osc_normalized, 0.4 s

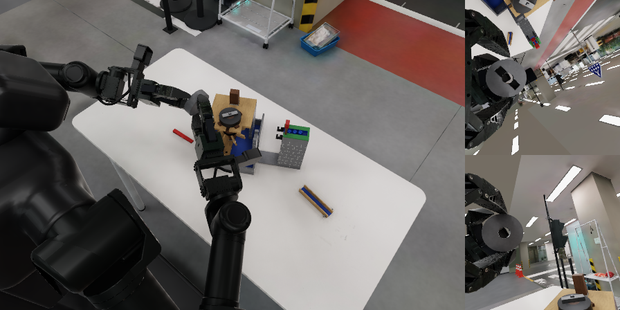R 420 -7 327, 53 82 22, -5 29 -96, 74. L 420 -17 327, 43 -90 0, -46 -21 86, 85. Camera 17 -490 976, 42 37 -83, 65 -76 -1

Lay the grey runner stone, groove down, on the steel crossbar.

[0.000, 0.000, 0.000, 0.000, 0.000, 0.000, 0.30, -0.021, 0.039, 0.002, -0.002, -0.007, 0.002, -0.83]
